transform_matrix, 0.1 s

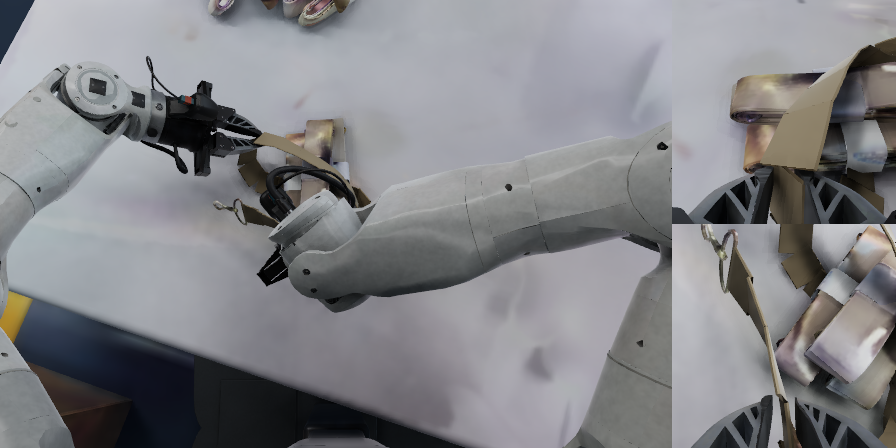R 306 48 131, 25 19 -95, 64 -77 2, 12. L 490 130 68, 2 -82 -57, -100 -2 0, 12. Camera 149 3 869, 24 -1 -97, 0 -100 0
right matrix: 0.724 0.642 0.251 0.306 0.615 -0.766 0.186 0.048 0.312 0.019 -0.950 0.131; gripper: 0.012
left matrix: 0.011 -1.000 0.017 0.490 -0.574 -0.020 -0.819 0.130 0.819 -0.001 -0.574 0.068; gripper: 0.012

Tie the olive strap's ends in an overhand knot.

right matrix: 0.759 0.600 0.253 0.304 0.572 -0.800 0.181 0.049 0.311 0.007 -0.950 0.133; gripper: 0.000
left matrix: 0.015 -1.000 0.021 0.489 -0.564 -0.026 -0.826 0.134 0.826 0.001 -0.564 0.068; gripper: 0.000
